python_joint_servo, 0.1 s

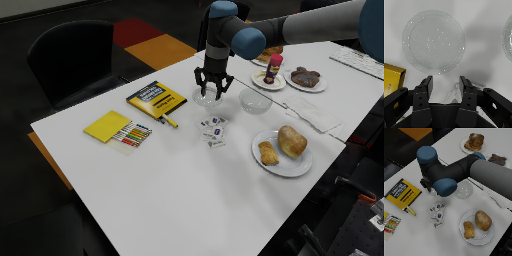R joints -188 -42 72 -119 -90 50, 767 22 71, -1 0 -100, -85 -53 1, 42. Camera 253 530 608, 54 -46 -71, -59 -81 7
arm.servo_j([-3.289, -0.727, 1.249, -2.082, -1.570, 0.869])
arm.gripper.move(0.042)

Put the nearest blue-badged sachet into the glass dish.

arm.servo_j([-3.231, -0.876, 1.618, -2.312, -1.573, 0.850])
